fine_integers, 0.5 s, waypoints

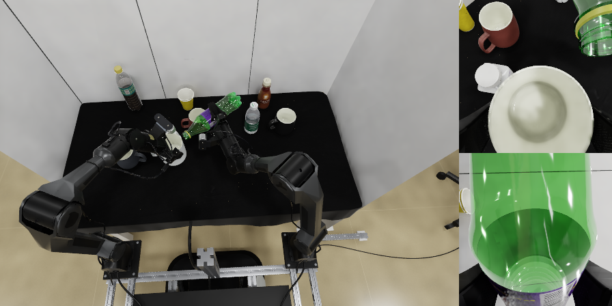R 426 -16 254, 92 38 10, -8 -5 100, 60. L 323 133 193, 35 -37 -86, -71 -70 0, 89. Camera -132 -44 977, 47 -3 -88, -5 -100 1
42605,-1594,25387,9550,14025,15649,5951,32279,13292,19350,26211,-11004,7169,8891

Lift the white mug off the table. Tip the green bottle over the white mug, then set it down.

40115,-2802,22030,13922,14269,17760,1837,31355,13822,18335,26381,-10532,7349,4830
